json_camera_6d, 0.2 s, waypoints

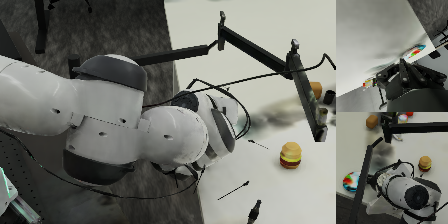R 152 16 1414, 33 9 94, -65 -70 29, 5. Camera 1614, 0 -84 -55
{"arm": {"position": [0.152, 0.016, 1.414], "rotation": [-0.682, 0.709, 0.177, -0.651, -0.700, 0.295], "gripper": 0.005}}

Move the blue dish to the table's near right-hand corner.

{"arm": {"position": [0.148, 0.016, 1.415], "rotation": [-0.683, 0.708, 0.177, -0.650, -0.701, 0.294], "gripper": 0.000}}
